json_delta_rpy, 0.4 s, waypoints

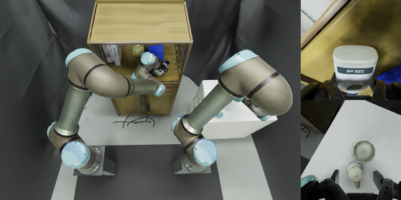R 411 -625 104, 16 7 -98, 43 -90 1, 69. L 643 -148 181, 45 -35 -82, 66 75 4, 61. Camera -138 -41 1168, 46 -1 -89, -2 -100 0

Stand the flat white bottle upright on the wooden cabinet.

{"right": {"position": {"x": 0.0, "y": 0.0, "z": -0.1}, "rotation": {"roll": -0.1, "pitch": 0.0, "yaw": 0.0}}, "left": {"position": {"x": -14.5, "y": 9.8, "z": 29.2}, "rotation": {"roll": -15.3, "pitch": -18.9, "yaw": 12.5}, "grip": 0.23}}
